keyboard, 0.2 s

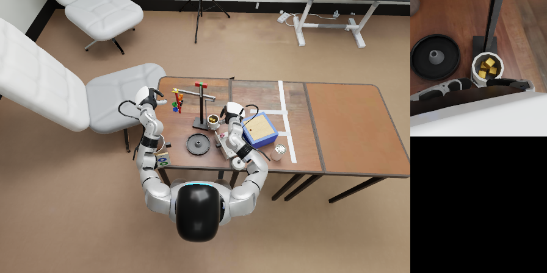R 80 942 626, -57 80 17, 25 -3 97, 21, tips -19 118 168, -20 150 172, -20 111 95, -39 113 88, -57 125 83. L -192 839 675, 62 64 45, -55 -5 83, 22, tips 5 118 169, 5 152 171, 13 112 98, 34 115 95, 53 125 92. Camera 1067, 0 87 49, 100 0 0

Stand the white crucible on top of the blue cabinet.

R> z8 L> z3
